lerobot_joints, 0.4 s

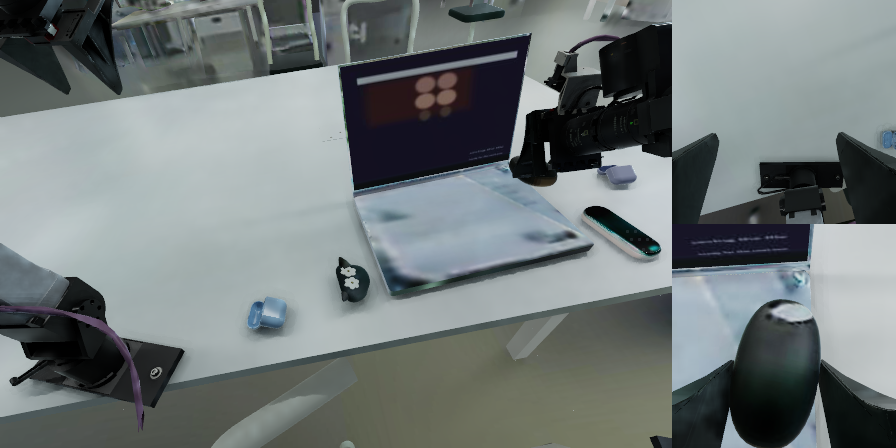R joints 21 102 61 0 -2 3, 427 -227 77, 70 31 -64, 35 -93 -7, 61. L joints 10 86 110 -88 4 10, 273 443 299, 44 1 -90, -1 -100 -1, 87. Camera -79 6 420, 67 20 -71, 20 -98 -9
{"right_j1.pos": 20.7, "right_j2.pos": 101.5, "right_j3.pos": 60.8, "right_j4.pos": 0.4, "right_j5.pos": -2.3, "right_j6.pos": 3.1, "right_grip.pos": 70, "left_j1.pos": 10.3, "left_j2.pos": 85.9, "left_j3.pos": 109.9, "left_j4.pos": -88.0, "left_j5.pos": 4.3, "left_j6.pos": 10.0, "left_grip.pos": 100}

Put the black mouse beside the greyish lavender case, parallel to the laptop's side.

{"right_j1.pos": 2.9, "right_j2.pos": 108.5, "right_j3.pos": 58.3, "right_j4.pos": 16.8, "right_j5.pos": -23.7, "right_j6.pos": -13.9, "right_grip.pos": 23, "left_j1.pos": 10.3, "left_j2.pos": 85.9, "left_j3.pos": 109.9, "left_j4.pos": -88.0, "left_j5.pos": 4.3, "left_j6.pos": 10.0, "left_grip.pos": 100}
